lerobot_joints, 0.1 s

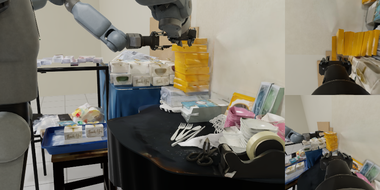R joints 61 38 -103 102 100 1 -9, 609 -56 329, 58 72 -38, 78 -62 1, 25. L joints 125 43 -63 -93 -40 25 -43, 751 321 331, 100 2 0, 0 0 -100, 47. Camera 118 -893 379, 35 91 -24, 93 -36 0
{"right_j1.pos": 60.8, "right_j2.pos": 38.3, "right_j3.pos": -103.0, "right_j4.pos": 102.5, "right_j5.pos": 100.0, "right_j6.pos": 0.9, "right_j7.pos": -9.1, "right_grip.pos": 25, "left_j1.pos": 124.8, "left_j2.pos": 42.7, "left_j3.pos": -63.0, "left_j4.pos": -93.4, "left_j5.pos": -40.2, "left_j6.pos": 25.2, "left_j7.pos": -43.5, "left_grip.pos": 45}

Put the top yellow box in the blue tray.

{"right_j1.pos": 60.8, "right_j2.pos": 38.3, "right_j3.pos": -103.0, "right_j4.pos": 102.5, "right_j5.pos": 100.0, "right_j6.pos": 0.9, "right_j7.pos": -9.1, "right_grip.pos": 25, "left_j1.pos": 125.8, "left_j2.pos": 43.8, "left_j3.pos": -63.6, "left_j4.pos": -91.1, "left_j5.pos": -40.6, "left_j6.pos": 24.4, "left_j7.pos": -42.7, "left_grip.pos": 44}
